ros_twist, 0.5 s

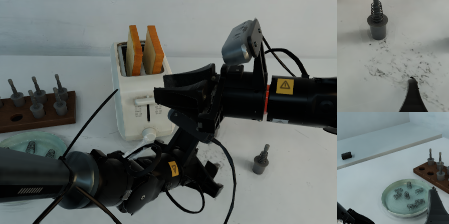R 323 21 268, 33 93 -17, 93 -35 -13, 29. L 351 -52 71, 58 -58 -58, -70 -71 1, 47. Camera 19 29 507, 73 -2 -68, -1 -100 2

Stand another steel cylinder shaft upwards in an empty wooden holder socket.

right_twist: {linear: {x: -0.002, y: -0.013, z: 0.007}, angular: {x: -0.05, y: -0.11, z: 0.01}}
right_gripper: {position: 0.030}
left_twist: {linear: {x: -0.004, y: -0.101, z: -0.004}, angular: {x: -0.07, y: -0.06, z: -0.14}}
left_gripper: {position: 0.048}
